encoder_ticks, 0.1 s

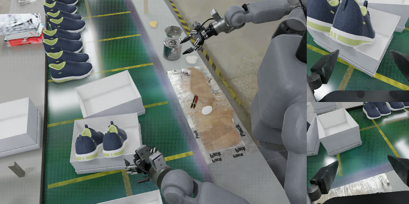R joints -144 25 107 135 87 -33 8, 422 -340 260, 77 20 -60, 26 -97 0, 88. L joints 56 -36 -29 -105 -36 36 37, 535 260 171, 63 -55 -54, -65 -76 1, 88. Camera 367 700 1039, 13 -63 -76, -98 -20 0
411,2337,3267,3583,3042,1677,2144,88,2691,1638,1723,853,1635,2463,2468,88

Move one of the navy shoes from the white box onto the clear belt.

411,2337,3267,3583,3042,1677,2144,88,2378,1677,1964,1033,1689,2466,2651,88
